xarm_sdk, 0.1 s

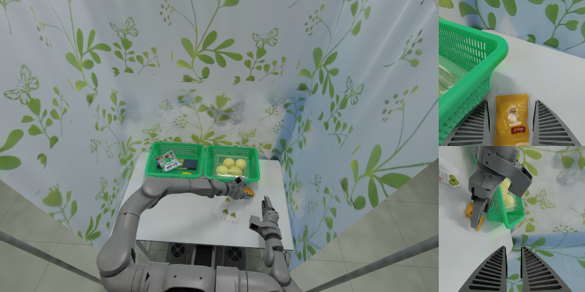R 440 -305 194, 93 -2 -37, 36 -18 91, 25. L 582 -240 27, 37 -62 -69, -86 -51 0, 79. Camera -103 -61 1245, 65 1 -76, 6 -100 3
right.set_servo_cartesian([440.2, -305.4, 194.0, 112.1, -9.2, 84.8])
right.set_gripper_position(175)
left.set_servo_cartesian([581.5, -240.5, 27.4, -180.0, -46.5, -59.1])
left.set_gripper_position(558)

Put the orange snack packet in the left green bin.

right.set_servo_cartesian([440.1, -305.3, 193.9, 112.2, -9.2, 84.8])
right.set_gripper_position(186)
left.set_servo_cartesian([581.5, -241.6, 25.5, -180.0, -46.6, -59.0])
left.set_gripper_position(561)
